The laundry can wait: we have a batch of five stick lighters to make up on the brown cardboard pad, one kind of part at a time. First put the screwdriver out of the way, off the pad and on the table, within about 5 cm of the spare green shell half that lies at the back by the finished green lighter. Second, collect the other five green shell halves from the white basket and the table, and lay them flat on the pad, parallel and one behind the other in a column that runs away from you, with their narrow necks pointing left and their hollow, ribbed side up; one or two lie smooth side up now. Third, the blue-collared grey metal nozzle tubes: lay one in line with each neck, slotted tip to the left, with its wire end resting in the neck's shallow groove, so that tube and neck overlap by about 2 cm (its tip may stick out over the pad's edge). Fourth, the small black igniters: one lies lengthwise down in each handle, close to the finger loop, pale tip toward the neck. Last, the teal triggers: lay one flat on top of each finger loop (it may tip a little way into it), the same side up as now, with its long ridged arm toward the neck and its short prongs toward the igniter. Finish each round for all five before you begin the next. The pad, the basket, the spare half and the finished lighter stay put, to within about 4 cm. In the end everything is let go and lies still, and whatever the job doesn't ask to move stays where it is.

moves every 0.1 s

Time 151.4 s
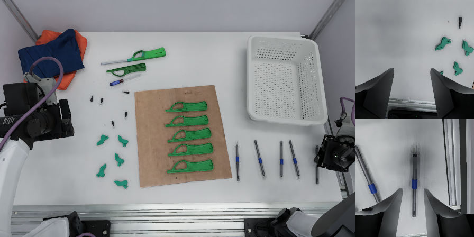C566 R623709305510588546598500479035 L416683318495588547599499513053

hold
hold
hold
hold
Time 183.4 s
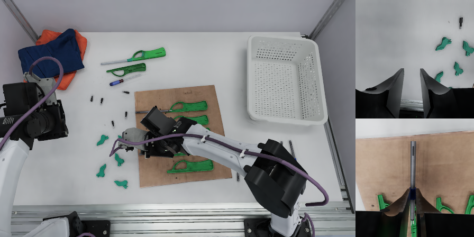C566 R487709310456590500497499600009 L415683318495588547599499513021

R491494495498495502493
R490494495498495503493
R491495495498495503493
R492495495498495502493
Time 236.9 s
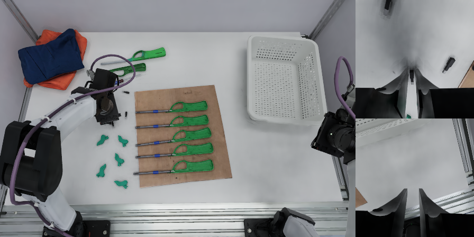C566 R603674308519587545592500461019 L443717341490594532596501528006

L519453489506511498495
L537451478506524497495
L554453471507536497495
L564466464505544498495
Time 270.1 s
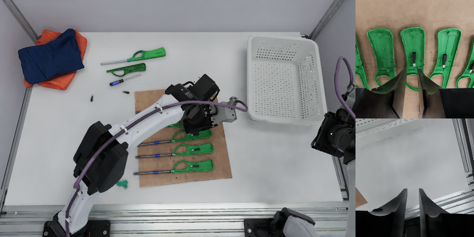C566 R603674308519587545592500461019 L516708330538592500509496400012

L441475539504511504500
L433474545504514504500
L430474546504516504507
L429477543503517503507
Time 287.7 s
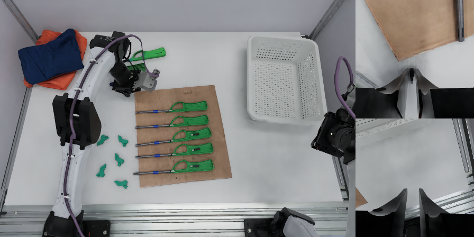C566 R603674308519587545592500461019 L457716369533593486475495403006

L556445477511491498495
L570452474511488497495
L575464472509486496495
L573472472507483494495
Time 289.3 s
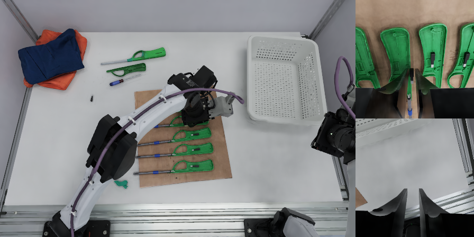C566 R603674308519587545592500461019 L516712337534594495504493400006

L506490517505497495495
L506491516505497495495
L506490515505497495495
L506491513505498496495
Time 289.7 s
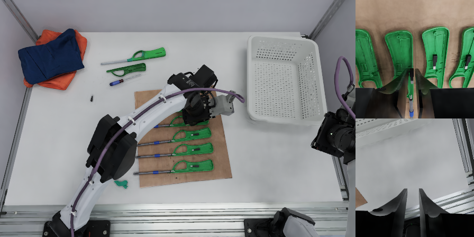C566 R603674308519587545592500461019 L517712338536593497505495400006

L504492511504499497495
L502493508503499498495
L501495504
L499498501
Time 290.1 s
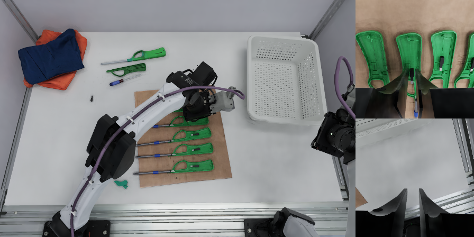C566 R603674308519587545592500461019 L518710341538592500507498400006

L499498498
L499498498
L499498498
L499498498
L499498498
L499499498
L499499498
L499499499
hold
L500503500499501498496
L501507501499502497496
L502509501499502497496
L503508501500502496496
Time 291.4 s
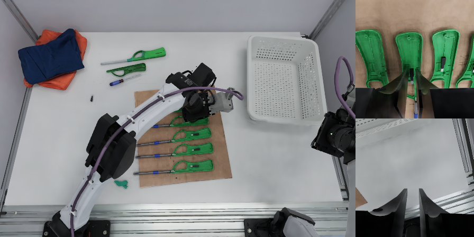C566 R603674308519587545592500461019 L517712341538593500507497400006

L504506500500502496496
L504505499499503496496
L505500500500503496496
L506497501500503496496
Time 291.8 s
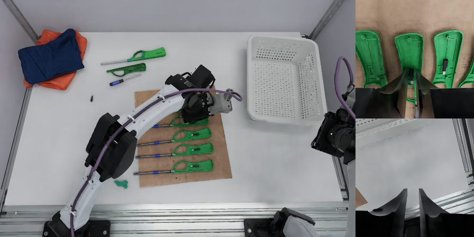C566 R603674308519587545592500461019 L517714341538592500507497400006

L505498500500503496496
L504498499500503497496
L504498499500503497514
L503498499499502497506
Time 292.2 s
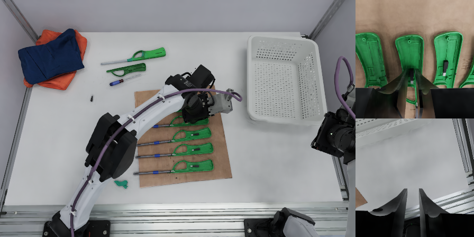C566 R603674308519587545592500461019 L518714341539592500506498400006

L503498499499502498505
L502498500
L501498500
hold
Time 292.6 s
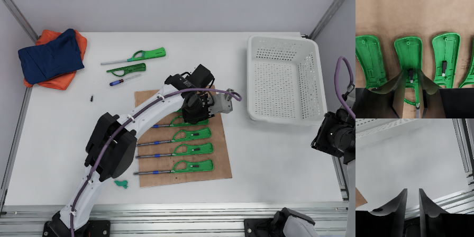C566 R603674308519587545592500461019 L518714341541591499504497400012

hold
L500496500
L500493500
L500488500
L500484501
L500479501
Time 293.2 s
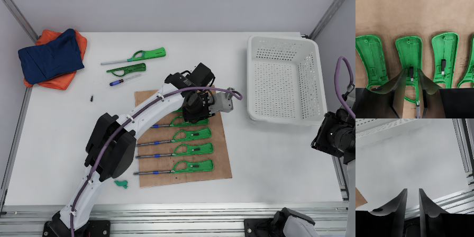C566 R603674308519587545592500461019 L518712341541591499504497400012

L499477500
L498476498
L497476497
L489483499
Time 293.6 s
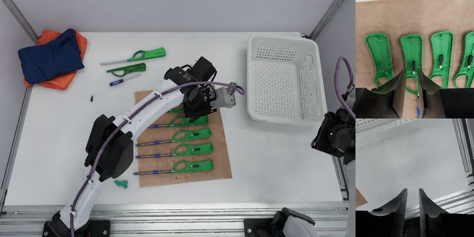C566 R603674308519587545592500461019 L519705342542591500504498400012

L481490501499501502500
L461496505499502503500
L444500509499503504500
L427503513498504505505
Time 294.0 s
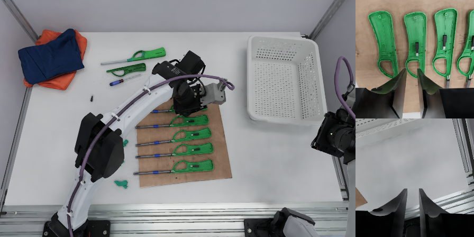C566 R603674308519587545592500461019 L508702344541591499504498400012

L420502518499505503505
L417503517498505503515
L416505514497506502512
L418505511497506501520
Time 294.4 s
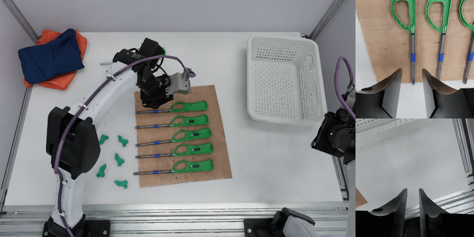C566 R603674308519587545592500461019 L481700352540591501504499400029

L419506509496507501513
L419507507496506500520
L420506507495506499512
L421506507495505497508
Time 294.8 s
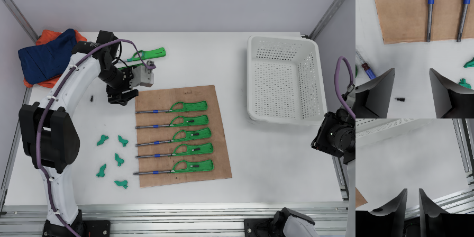C566 R603674308519587545592500461019 L454700358541591501504500400050

L423506507495505496500
L431511510496505495500
L438523508494505495500
L455539503491505496500
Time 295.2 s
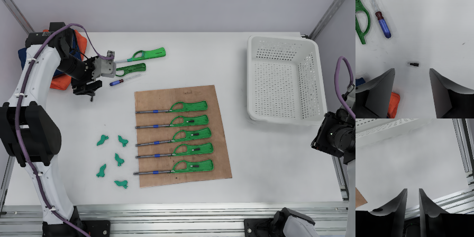C566 R603674308519587545592500461019 L428696365544589508505506400050

L468547500489505496500
L487545497490505496500
L500540496491504496500
L505531493492503497500
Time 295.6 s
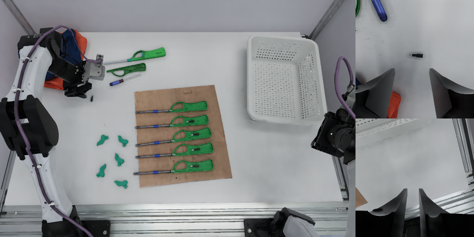C566 R603674308519587545592500461019 L421703367546589505502504400050

L506525493492502498500
L505524493492501498500
L505524493492501498500
L505524493492501498500
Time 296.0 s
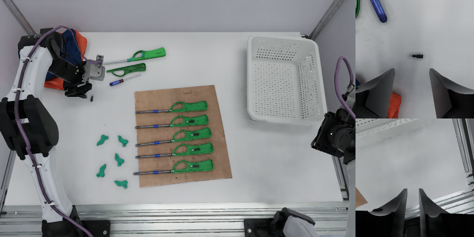C566 R603674308519587545592500461019 L421704367546589504502504400050

L505524493492501498500
L505522492492500498500
L504515492494500499500
L504505495497500499500
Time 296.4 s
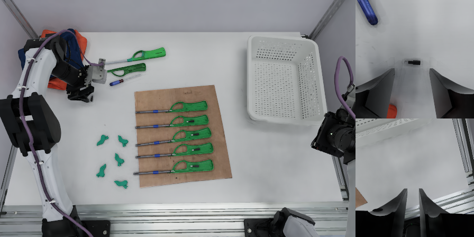C566 R603674308519587545592500461019 L421710366547588499501498400050

L503498496
L503498497
L502498497
L501498498
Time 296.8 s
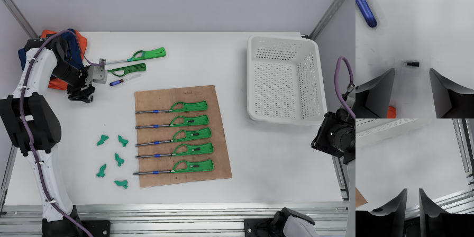C566 R603674308519587545592500461019 L422710365548588498501498400050

L500499498
L500499498
L499499499
L499498500
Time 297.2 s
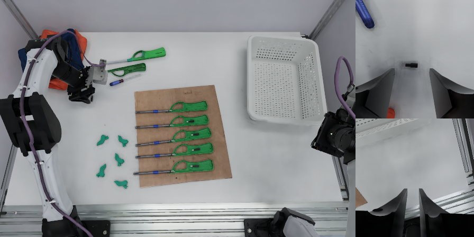C566 R603674308519587545592500461019 L422711365548588498501497400050

L499497501
L499497501
L499497501
L499497501
L499497501
L499497501
L500497501
L499497501
L500505503501503501500
L501512504501505501500
L501516504501505501500
L501519504500504501500
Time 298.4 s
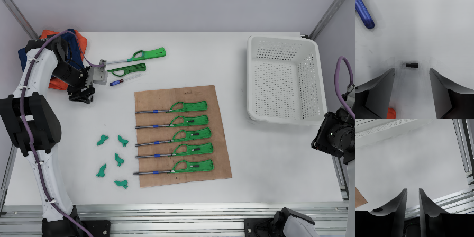C566 R603674308519587545592500461019 L422711365548588498500498400050

L500521504500503501500
L500522502499503501500
L500522501499503501500
L500522501499503501500
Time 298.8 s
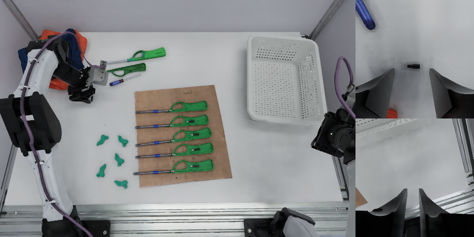C566 R603674308519587545592500461019 L422712365548588498499499400050

L500521501
L500518501
L500517502
L500516501
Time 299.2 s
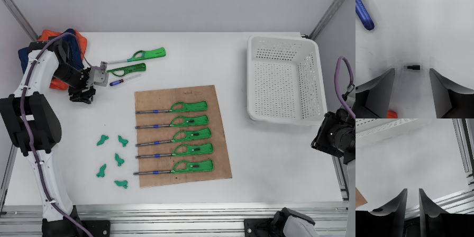C566 R603674308519587545592500461019 L422713365548588498498499400050

L500516501
L500516500
L500515499
L499512499
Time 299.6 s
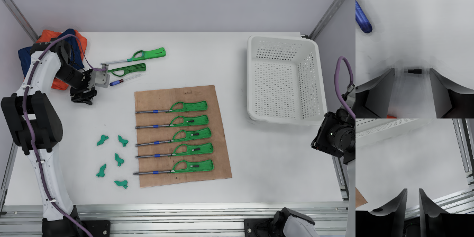C566 R603674308519587545592500461019 L423716366548588497497499400050

L498506499
L498501500
L498500500
L498500500
L498499500
L498499500
L498499500499500501470
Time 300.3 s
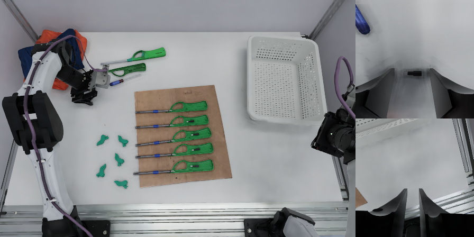C566 R603674308519587545592500461019 L423717366548588497496498400050

L498499500499500501470
L498499499499499501478
L498499498499499501493
L498499498499499501493
L498499498499499501493
L498489498
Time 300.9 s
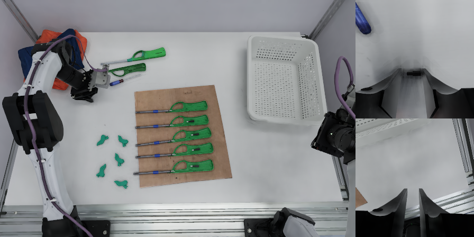C566 R603674308519587545592500461019 L423717366548588497496499400028

L498480498
L505461498498498502490
L513445498497495503490
L534453493493488508490
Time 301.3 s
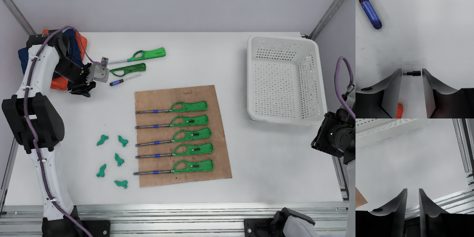C566 R603674308519587545592500461019 L422709367545589497497499400028

L553469484489480512490
L565490477486473515504
L567493479489468517500
L562490487497462517490
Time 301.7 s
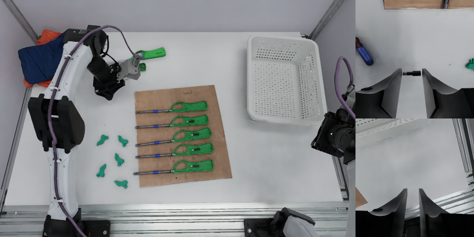C566 R603674308519587545592500461019 L445705361531595489514484402028

L556487494503458517490
L555486498508455514490
L558482501513453512504
L561483502516452508490
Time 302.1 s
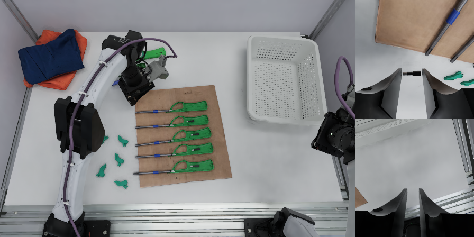C566 R603674308519587545592500461019 L461707357516599494544488411028

L563483502518450505493
L564484503520449500493
L565484504522448496493
L567485506523447492490
